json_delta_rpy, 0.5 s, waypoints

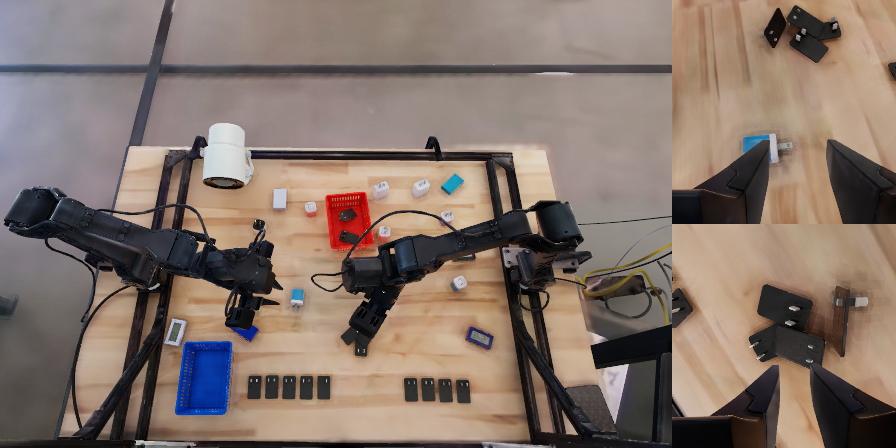R -107 -71 89, -34 23 -91, 77 -50 -41, 16. L -68 141 134, -13 -65 -75, -98 21 0, 29. Camera -302 15 1041, 41 -1 -91, 0 -100 1

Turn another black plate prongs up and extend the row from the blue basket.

{"right": {"position": {"x": 18.7, "y": -7.8, "z": -46.7}, "rotation": {"roll": 12.0, "pitch": -6.1, "yaw": -6.7}, "grip": 0.19}, "left": {"position": {"x": 0.0, "y": 0.0, "z": 0.2}, "rotation": {"roll": 0.0, "pitch": 0.1, "yaw": 0.0}}}
